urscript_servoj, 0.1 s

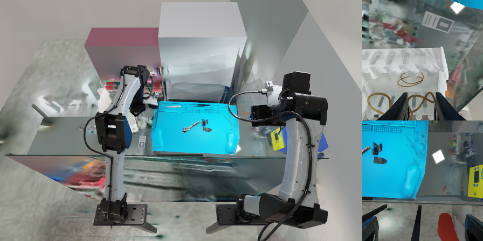R joints -12 78 100 -85 -7 -12, 275 -289 306, 46 2 -89, 3 -100 -1, 80. L joints -9 133 131 -92 -13 64, 431 218 120, -3 23 -97, -96 -28 -4, 25. Camera -104 0 886, 54 0 -84, 0 -100 0
servoj([-0.2108, 1.3560, 1.7459, -1.4904, -0.1170, -0.2144]) # right
rq_move(48) # right
servoj([-0.1574, 2.3218, 2.2808, -1.5990, -0.2213, 1.1114]) # left
rq_move(190) # left

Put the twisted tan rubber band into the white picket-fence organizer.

servoj([-0.1056, 2.3540, 2.2959, -1.6207, -0.2929, 1.1602]) # left
rq_move(199) # left
